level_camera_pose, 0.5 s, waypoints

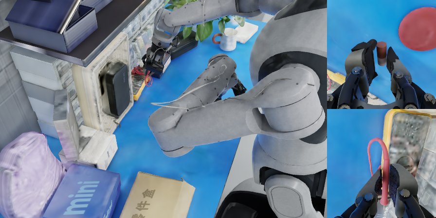R -69 855 1086, -35 92 -17, -93 -32 19, 9. L 172 872 891, -5 95 30, 21 30 -93, 13. Camera 955, 0 70 71, 100 0 0
R483714521465592483407468519009 L543718473495595530521530407013

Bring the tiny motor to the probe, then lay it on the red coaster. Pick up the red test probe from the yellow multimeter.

R470717525458590494412457481000 L548729462499600504534505406000
